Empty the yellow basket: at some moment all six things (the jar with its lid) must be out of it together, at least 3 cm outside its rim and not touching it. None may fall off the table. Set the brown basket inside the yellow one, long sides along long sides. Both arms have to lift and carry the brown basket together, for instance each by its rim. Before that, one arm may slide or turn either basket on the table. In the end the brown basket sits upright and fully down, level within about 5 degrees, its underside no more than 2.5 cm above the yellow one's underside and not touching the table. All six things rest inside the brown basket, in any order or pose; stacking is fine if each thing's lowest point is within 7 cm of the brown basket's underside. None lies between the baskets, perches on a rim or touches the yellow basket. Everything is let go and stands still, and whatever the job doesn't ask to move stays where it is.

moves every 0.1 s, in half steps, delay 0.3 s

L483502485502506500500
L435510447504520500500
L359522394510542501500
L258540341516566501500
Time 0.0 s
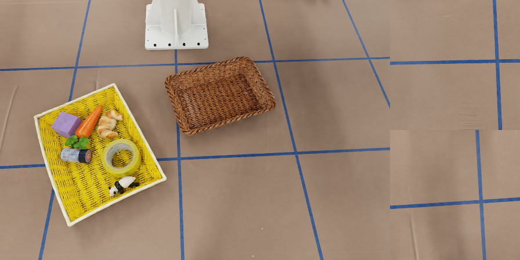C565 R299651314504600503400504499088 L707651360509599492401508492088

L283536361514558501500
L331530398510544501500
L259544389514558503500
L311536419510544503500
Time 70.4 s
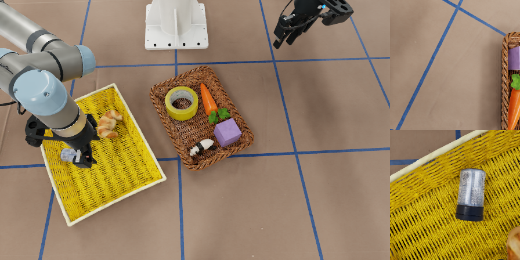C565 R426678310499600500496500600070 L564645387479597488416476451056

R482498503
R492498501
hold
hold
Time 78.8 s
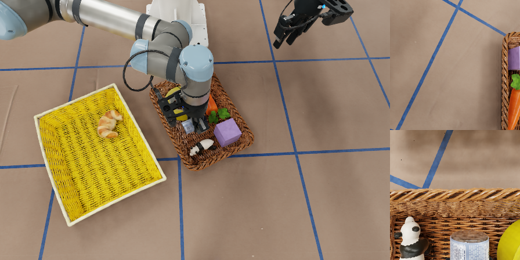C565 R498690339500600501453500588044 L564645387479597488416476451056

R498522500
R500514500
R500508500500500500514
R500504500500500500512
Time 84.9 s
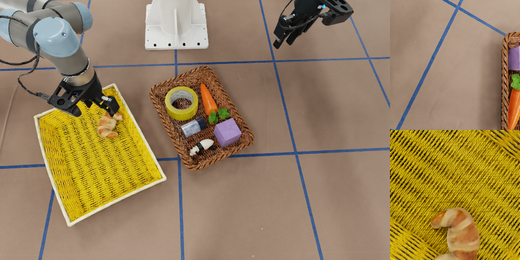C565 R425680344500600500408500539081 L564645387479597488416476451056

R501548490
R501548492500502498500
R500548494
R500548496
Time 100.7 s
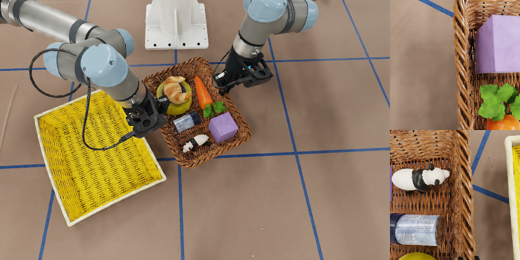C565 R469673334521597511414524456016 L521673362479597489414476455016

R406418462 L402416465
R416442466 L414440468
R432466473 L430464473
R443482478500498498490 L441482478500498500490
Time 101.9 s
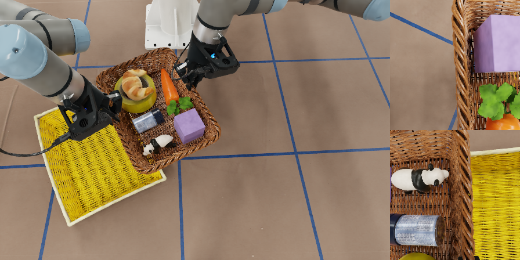C565 R444654324521597512414525454016 L496654353479597489414476454016

R455508481500498500490 L453510483
R455508481 L453510483
R455508481 L453510483
R455508481 L453508483
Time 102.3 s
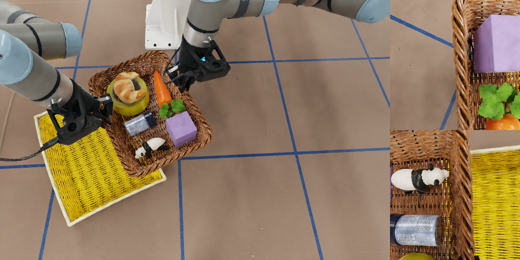C565 R439655322521597512414525454016 L490655351479597488414476454016

R465506486 L463506485
R465506486 L463506487500498502490
R465506484 L463506487
R461506483 L459506485
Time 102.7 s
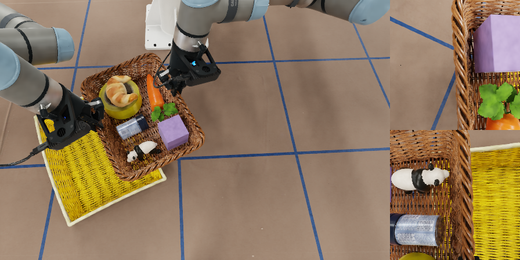C565 R433656320521597512415524454016 L484656348479597489414476454016

R459508481 L457508483
R455508481 L455508483
R455508481 L453508483
R455508481 L453508483
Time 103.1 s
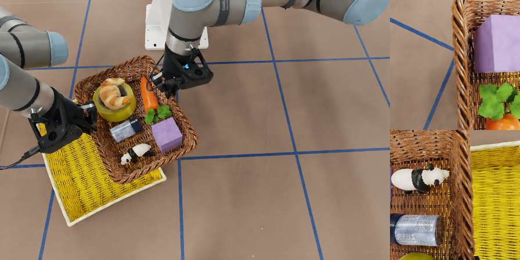C565 R429657318521597512415524454016 L480657347479597488415476453016

R455508481 L453508483
R465506486 L463506487
R465506484 L463506487
R463506483500498500490 L461506487
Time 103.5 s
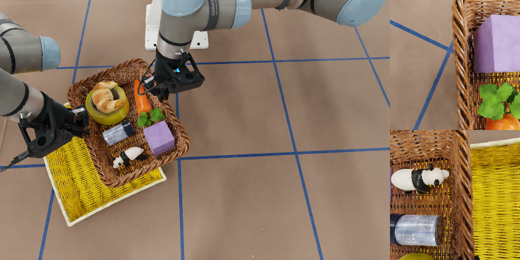C565 R424659316521597512415524454016 L475658345479597488415476453016

R459506483 L457506485
R457508481 L455506485
R455508481 L453508485
R455508481 L453508485
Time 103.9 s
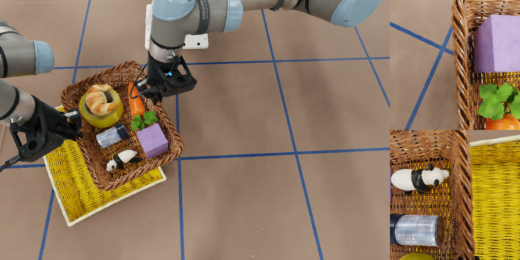C565 R420660314521597512415524454016 L471659343479597488415476453016

R455508481 L453508483
R455508481 L451508483500498500490
R465506484 L463506487
R465506484 L463506487
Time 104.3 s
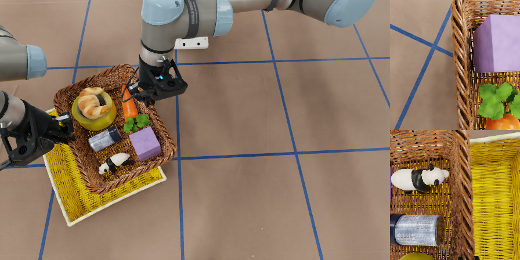C565 R414661312521597513415524453016 L465661341479597488415476453016

R465506484 L463506487
R465506484 L463506487
R463506485 L463506487
R465506486 L463504487
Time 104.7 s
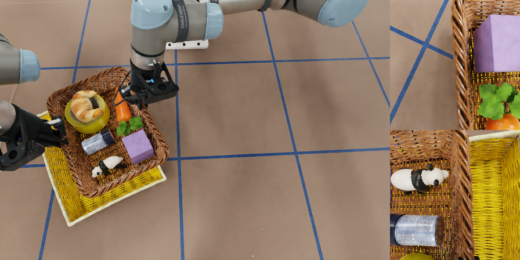C565 R410662310521597512415524453016 L460662340479597488415476453016

R467504486 L467504488
R471504486 L469504490
R473504488 L471504490
R475504488 L474502492
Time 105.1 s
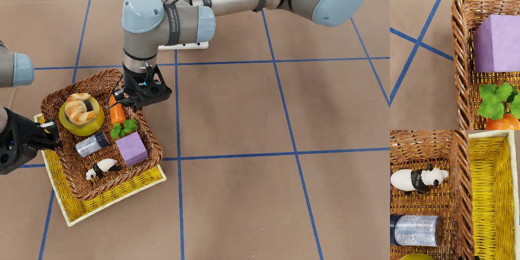C565 R405663308521597513415524453016 L456663338479597488415476452016

R479502491 L476502492
R483502491 L480502495
R482502493 L482500495
R484500493 L482500495
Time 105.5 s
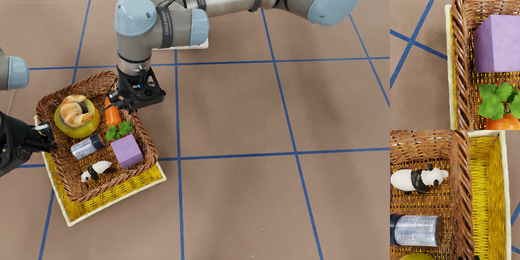C565 R402664307521597513415524453016 L453663337479597488415476452016

R484500493 L484500495
R486500493 L484500495
R486500493 L484500497
R488500493 L486500497
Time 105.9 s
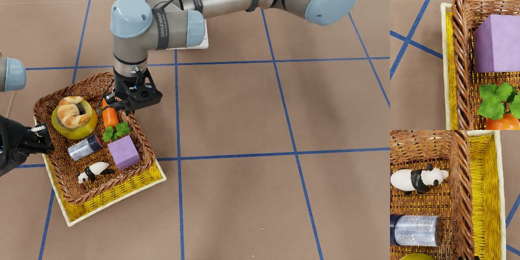C565 R400664306521597513415524453016 L451664336479597488415476452016

R488500493 L488500497
R490500495 L488500497
R490500495 L488500497
R490500495 L488500497
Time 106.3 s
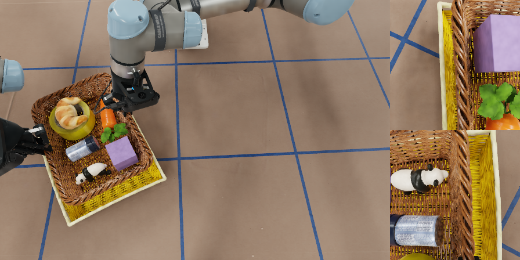C565 R399665306521597513415524453016 L449664336479597488415476452016

R490500495 L488500497
R490500495 L490498497
R492498495 L490498497
R492498495 L490498497
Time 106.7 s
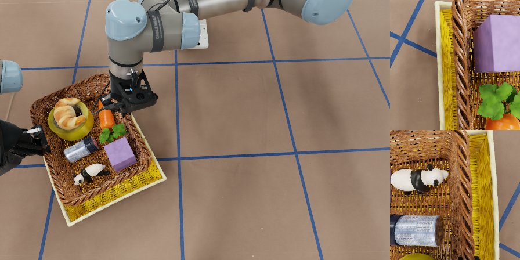C565 R398665305521597513415524453016 L448664335479597488415476452016

R492498495 L490498497
R490500495 L490500497
R492500495 L490500497
R494498496 L492498499
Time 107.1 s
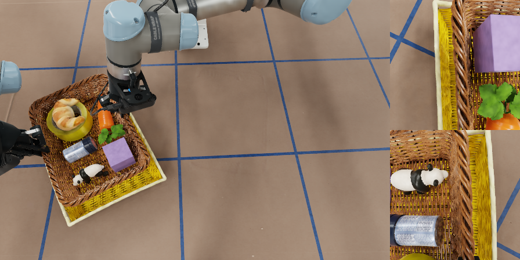C565 R397665305521597513415524453016 L447665335479597488415476452016

R496498496 L494498500
R496498498 L496498500
R498498498 L496498500
R498498498 L496498500
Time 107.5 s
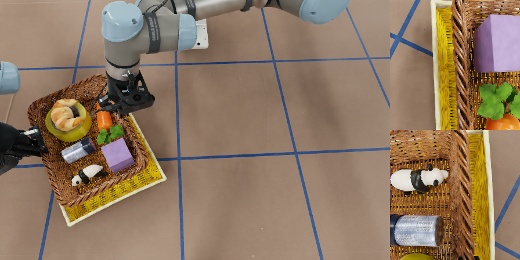C565 R396665305521597513415524453016 L446665335479597488415476452016

L496498500
L498498500
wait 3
R500506500 L498504502
R500514502 L498512502
R498520502 L498520502
R498528504 L498526502
R498532506 L500530500
R500534506 L500532500
R500534506 L500532500
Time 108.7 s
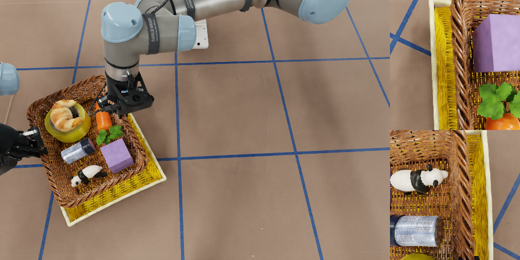C565 R395666304521597512415525453016 L446666335479597488415476452016

R500534506 L502534500
R500534506 L502534500500502500490
R500534506 L502534498
R502534506 L502534498
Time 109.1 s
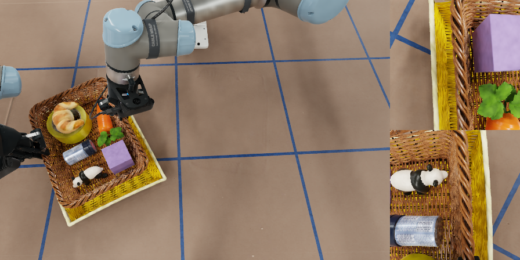C565 R395670305521597512415525453016 L445669335479597488415476452016

R502536504 L504534498
R502536504 L504534498
R504534504 L504534498
R504528504 L504526498
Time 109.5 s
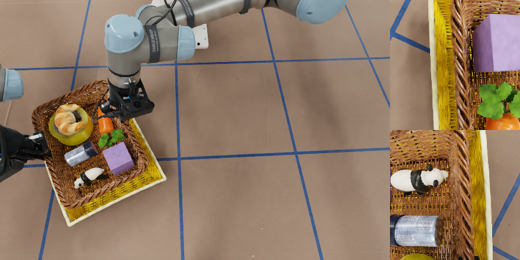C565 R395673305521597512415524453016 L445673335479597489415476453016

R504526504 L504526498
R504524504 L504524498
R504522504 L504522498
R504522504 L504522498
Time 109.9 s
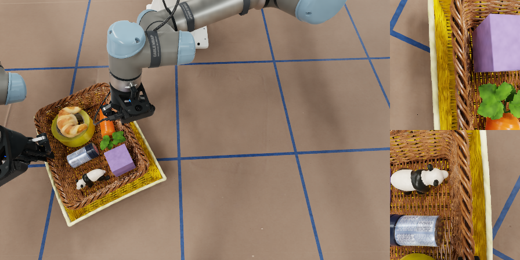C565 R395677305521597512415524453016 L445676335479597489415476453016

R504520504 L504520498
R504520502 L504520498
R504520502 L504520498
R504516502 L504516498
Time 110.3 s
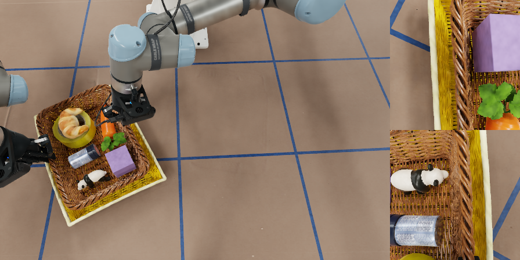C565 R395679305521597512415524453016 L445678335478597489415476453016

R504514502 L504514498
R504512502 L504514498
R504512502 L504512498
R504512502 L504512498
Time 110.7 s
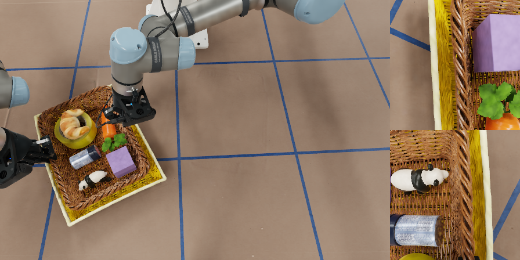C565 R394681305521597512415525453016 L445680335478597489415476453016

R504512502 L504512498
R504510502 L504512498
R504510500 L504510498
R504510500 L504510498
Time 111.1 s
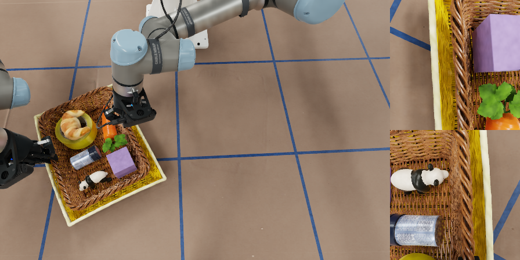C565 R394682305521597512415525453016 L445681335478597489415476453016

R504510500 L504510498
R504510500 L504510498
R504510502 L502510498
R502510502 L502510498
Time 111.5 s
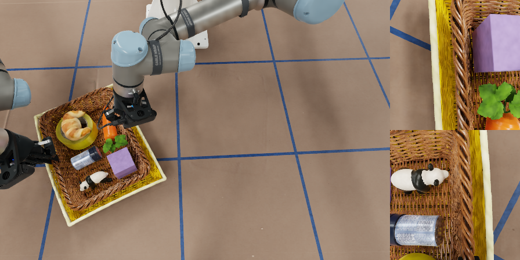C565 R395683305521597512415525453016 L445683335478597489415476453016

R502510502 L502510498
R504510502 L502510498
R504510502 L504510498
R504508502 L504508500
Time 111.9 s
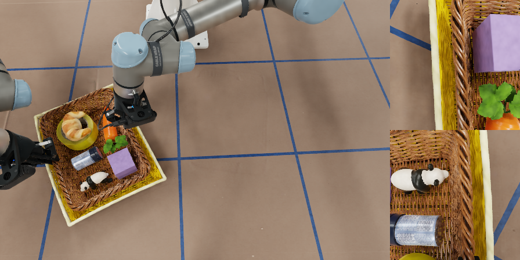C565 R395684305521597512415525453016 L445684335478597489415476453016

R504506502 L504506500
R504504502 L504504498
R504504502 L502504498
R504504500 L502504498
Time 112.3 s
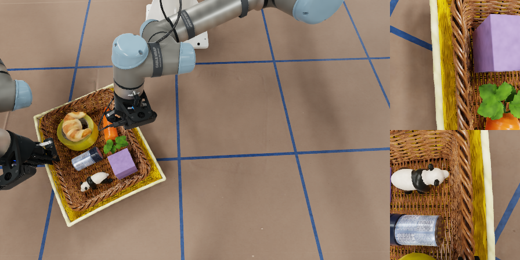C565 R395685305521597512415525453016 L445684335478597489415476453016

R504502500 L502504498
hold
hold
hold
hold
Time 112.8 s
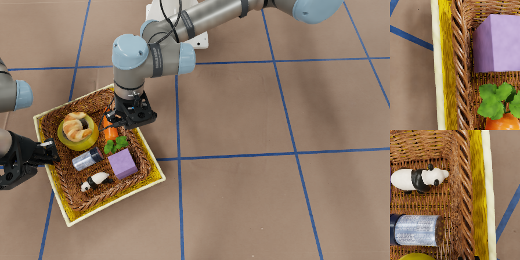C565 R395686305521597512415524453016 L445685335479597489415476453016

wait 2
R504498502 L498498500
R504498502500502500514 L498498498498500500514
R506498504 L496498498
R506498504500502500508 L496496498500500500508
R506498504500500500508 L496496498500500500508
R504498502500500500507
R494502498498500500495 L502504502502500498494
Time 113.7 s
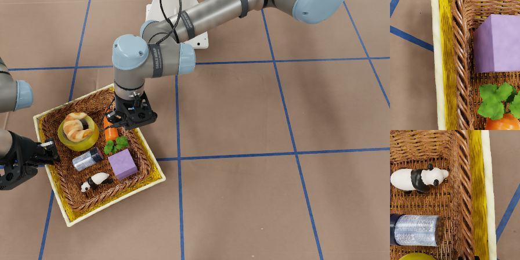C565 R395686305521597512415524453016 L445685334479597488415476453019

R494492500 L502494502
R496484500 L504486502
R492474497 L506476502
R490466497 L508466505
